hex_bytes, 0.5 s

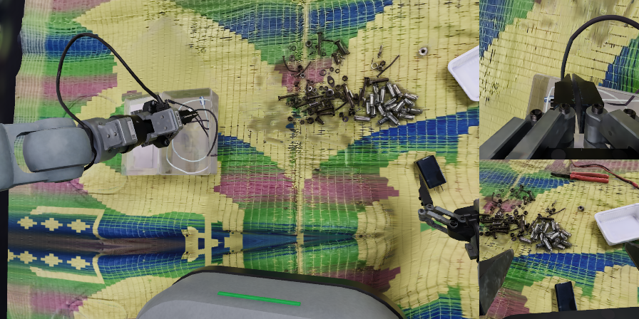R 126 639 2, -22 60 77, 96 1 27, 101. L -350 687 114, 35 89 30, 20 24 -95, 3. Camera 850, -34 94 2, 94 34 0

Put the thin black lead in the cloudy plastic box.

8008008008008008000007808F189F8365625EEFFF
